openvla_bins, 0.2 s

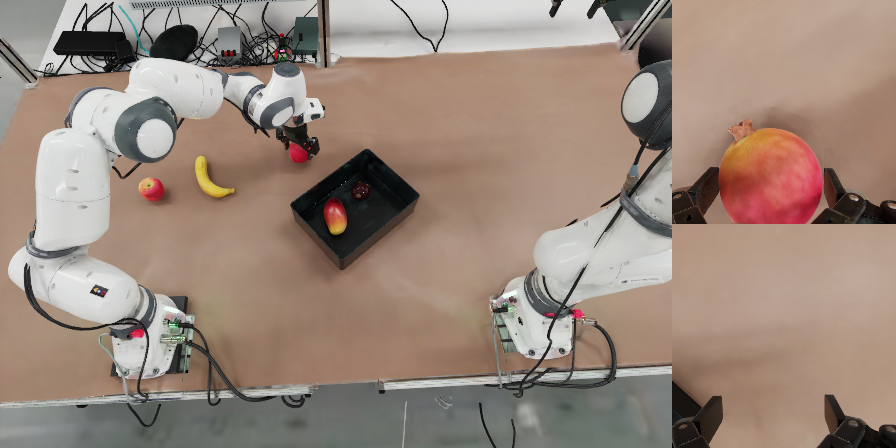R 569 -503 910, 0 48 87, 100 2 -1, 84. L -125 -240 1285, 1 45 89, 90 39 -21, 84. Camera 1076, -1 -44 -90

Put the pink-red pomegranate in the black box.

128 128 128 128 128 128 253 128 128 129 128 128 128 253
